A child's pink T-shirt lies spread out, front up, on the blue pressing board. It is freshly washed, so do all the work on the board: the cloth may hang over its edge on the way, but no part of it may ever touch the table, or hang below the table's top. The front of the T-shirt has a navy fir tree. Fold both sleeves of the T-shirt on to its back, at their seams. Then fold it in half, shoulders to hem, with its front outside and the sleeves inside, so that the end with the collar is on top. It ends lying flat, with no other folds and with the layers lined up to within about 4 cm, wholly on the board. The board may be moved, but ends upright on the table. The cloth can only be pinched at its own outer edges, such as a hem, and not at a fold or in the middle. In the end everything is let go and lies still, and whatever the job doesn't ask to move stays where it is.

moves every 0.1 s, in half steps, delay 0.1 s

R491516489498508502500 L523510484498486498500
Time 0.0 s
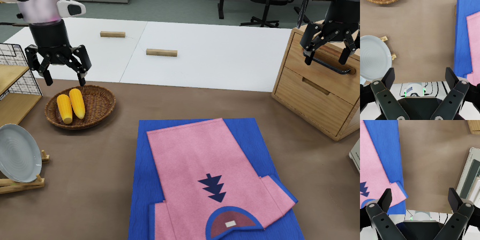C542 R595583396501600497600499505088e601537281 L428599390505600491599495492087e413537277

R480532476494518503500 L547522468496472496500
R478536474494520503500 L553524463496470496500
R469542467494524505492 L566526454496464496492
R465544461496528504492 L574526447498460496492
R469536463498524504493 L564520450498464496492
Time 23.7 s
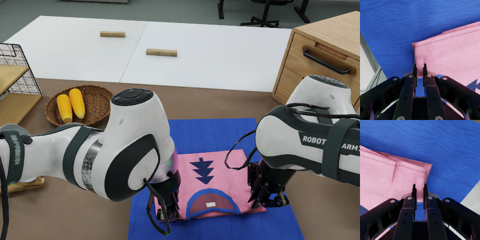C542 R551649335480598491536499407012e590537235 L501649329521598497512501599012e417540245

R508504499 L492502505
R506500501 L494498505
L496496504
L496494502
L498496502
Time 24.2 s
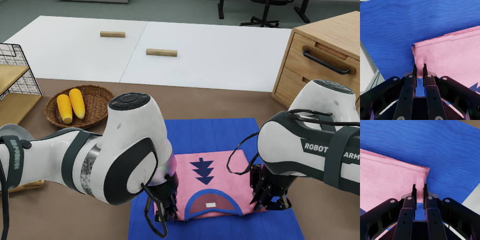C542 R552649335480598493536500407012e590538233 L500650329521598498512500599012e417541245

hold
hold
R496500500
hold
hold
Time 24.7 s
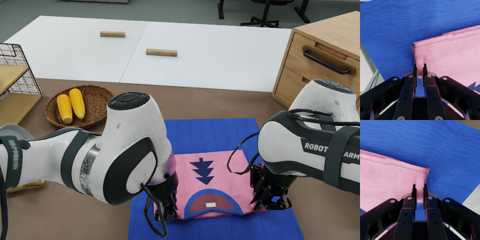C542 R552649335481598493536500407012e590538233 L500649329521598498512499599012e417541244

hold
hold
hold
hold
hold
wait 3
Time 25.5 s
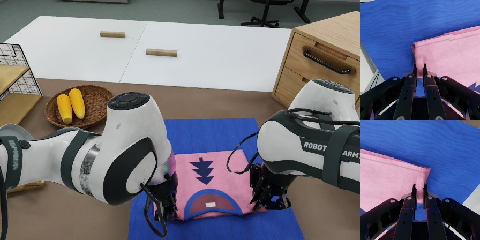C542 R552649335480598492536500407012e590538233 L500650329521598498512499599012e417541244

hold
hold
hold
hold
R502500498500500500523 L500498500500500500522
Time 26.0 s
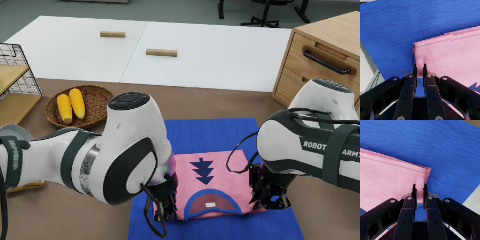C542 R552649335480598492536500407012e590537234 L500650329521598498512500599012e417541244

R502500498500500500523 L500498500500500500522
R502500498500500500523 L502498500500500500522
R502500498500500500510 L502498500500500500513
hold
hold
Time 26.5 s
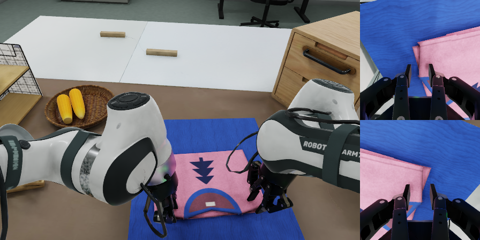C542 R552649335480598492536500407034e590537234 L500650329520598498512500599034e417541244

hold
hold
hold
hold
hold
R506466499 L494466499
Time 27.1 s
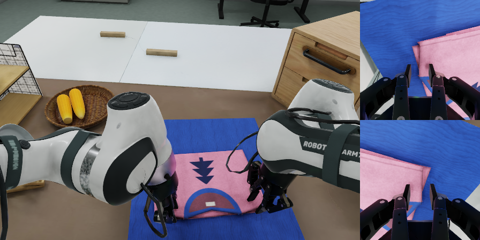C542 R552649335480598492536500407034e590538233 L500649329521598498512500599034e417541243

R512432501 L488432499
R535402505 L466404499
R557388509 L442390499
R583390513 L413392497
R600398514504498496500 L397398493
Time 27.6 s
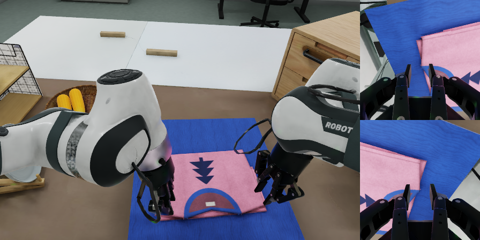C542 R557635336478597491535500406034e590539228 L496635328521598496512502599034e413544236

R607404513501498494500 L389404492
R609406513 L387408490
R577436511 L417440493
R547462510 L450468498
R523488506 L474494502
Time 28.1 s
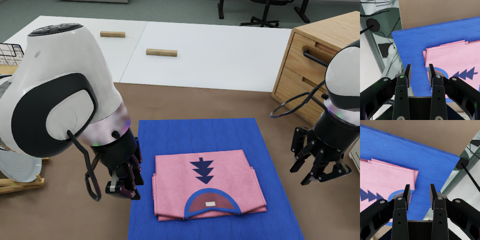C542 R573620337478597492535501406034e590541224 L480618326522598497511500599034e407551223

R512498503499498494500 L484508505
R510500503499498494500 L487512507
R510500505499498494500 L487512509
R508500505 L489510507
R504500504 L493506507
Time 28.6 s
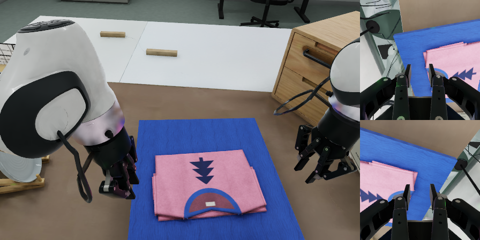C542 R574619337480598492536500407034e590541224 L478619326520598498512500599034e407553222

R502500504 L499504506
L503502506
L504500504
L504500504
L504498504
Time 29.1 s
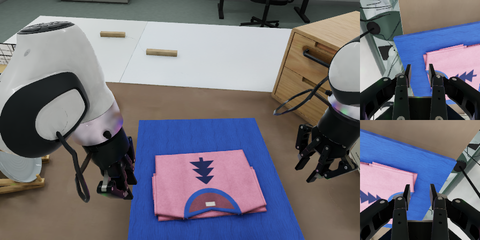C542 R574619338481598492536499407034e590541224 L477620326520598497512500599034e407552222

L504498504
hold
hold
hold
hold
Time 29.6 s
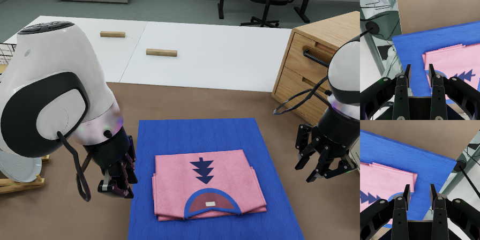C542 R574619338481598492536499407034e590541225 L478620327520598498512500599034e407552222

hold
hold
hold
hold
hold
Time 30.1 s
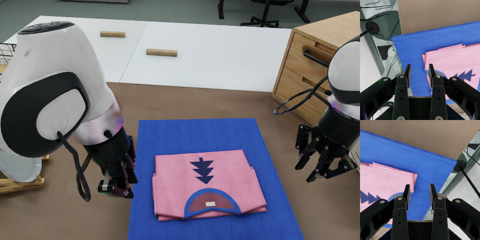C542 R574619338481598492536499407034e590541225 L478620327520598498512500599034e407552222

hold
hold
hold
hold
hold
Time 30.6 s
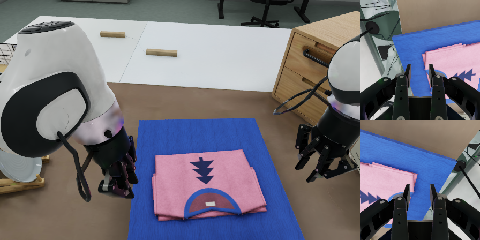C542 R574619338481598492536499407034e590541225 L478619327521598498512500599034e407552222

done
